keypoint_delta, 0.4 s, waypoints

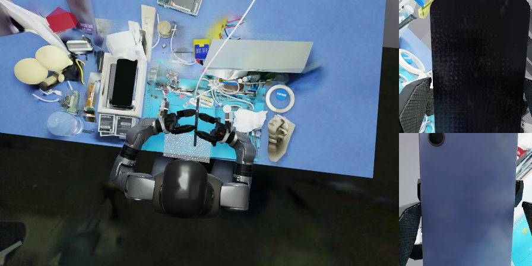R -4 1271 79, -88 -29 37, 5 71 70, 82. L -17 1253 95, 96 -24 15, -7 -72 -69, 74. Camera 1409, 0 100 4, 100 0 0

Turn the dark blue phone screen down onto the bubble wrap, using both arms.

R498501499503530529499472473 L501499500502530528496470472
